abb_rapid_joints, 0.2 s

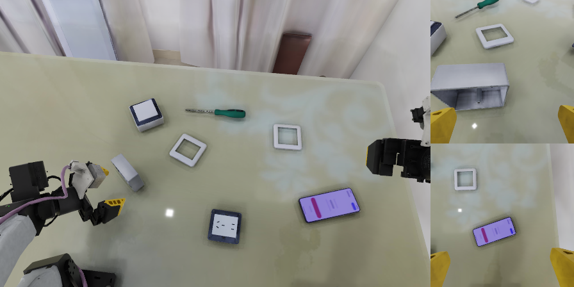R joints -13 76 99 -83 -5 -12, 274 -353 323, 49 -2 -87, 1 -100 3, 94. L joints 21 59 20 -24 55 51, 227 253 98, 55 -67 -51, -73 -68 11, 93. Camera 10 -17 804, 47 3 -88, 11 -99 2
T_ROB_R: MoveAbsJ [-12.6,76.4,98.5,-83.0,-5.2,-12.1], vmax, fine, tool0;
T_ROB_R: g_MoveTo 94.4;
T_ROB_L: MoveAbsJ [21.5,59.1,20.4,-24.0,55.3,50.6], vmax, fine, tool0;
T_ROB_L: g_MoveTo 93.3;

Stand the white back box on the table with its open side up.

T_ROB_L: MoveAbsJ [21.8,62.0,15.6,-5.3,52.0,43.4], vmax, fine, tool0;
T_ROB_L: g_MoveTo 93.8;
